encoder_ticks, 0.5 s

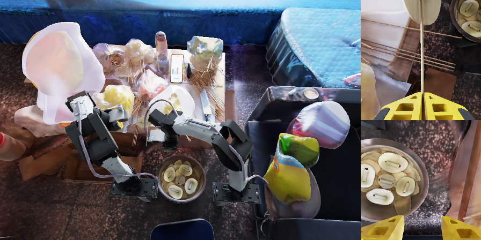R joints 57 109 79 -55 -1 -34, 198 81 509, 3 8 -100, 100 1 3, 34. L joints 36 99 71 -74 28 113, 257 320 554, 14 -48 -87, -96 -27 0, 1. Camera -138 17 1363, 48 2 -88, 5 -100 0
2694,3285,2942,1423,2039,1665,34,2454,3169,2856,1205,2371,3332,1

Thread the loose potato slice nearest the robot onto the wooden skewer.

2736,3300,2806,1532,1981,1790,24,2454,3169,2856,1205,2371,3332,0
